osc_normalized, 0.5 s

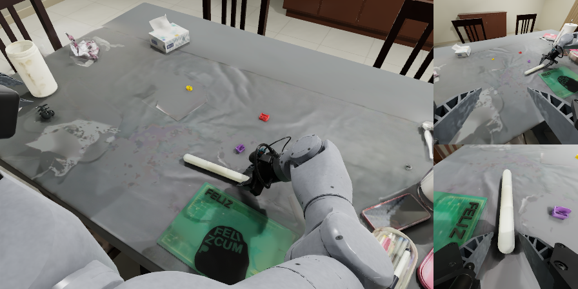R 475 -65 13, -4 66 -75, 100 6 0, 45. L 254 398 311, 75 -31 -59, -40 -92 -2, 83. Camera 26 -221 714, 58 31 -76, 48 -88 0

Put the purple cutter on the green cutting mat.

[0.180, 0.097, 0.252, -0.023, 0.004, -0.233, -0.11, 0.000, 0.000, 0.000, 0.000, 0.000, 0.000, -1.00]
